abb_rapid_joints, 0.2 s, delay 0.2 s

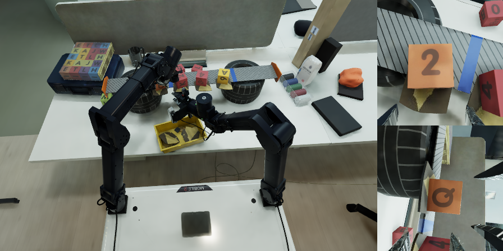R joints 40 106 57 41 -4 -92, 401 59 173, 69 71 -16, 11 11 99, 32. L joints -33 116 121 -67 -29 -45, 449 113 224, 59 18 -79, 33 -94 4, 58. Camera -197 9 858, 55 0 -84, -4 -100 -3
T_ROB_R: MoveAbsJ [39.7,106.2,57.4,41.3,-4.4,-92.1], vmax, fine, tool0;
T_ROB_R: g_MoveTo 31.8;
T_ROB_L: MoveAbsJ [-33.5,115.9,121.3,-66.7,-29.1,-44.7], vmax, fine, tool0;
T_ROB_L: g_MoveTo 57.8;

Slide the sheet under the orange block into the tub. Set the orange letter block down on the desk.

T_ROB_R: MoveAbsJ [39.7,106.2,57.6,41.7,-4.2,-92.0], vmax, fine, tool0;
T_ROB_R: g_MoveTo 32.0;
T_ROB_L: MoveAbsJ [-33.4,117.1,122.9,-67.1,-31.4,-43.0], vmax, fine, tool0;
T_ROB_L: g_MoveTo 58.0;
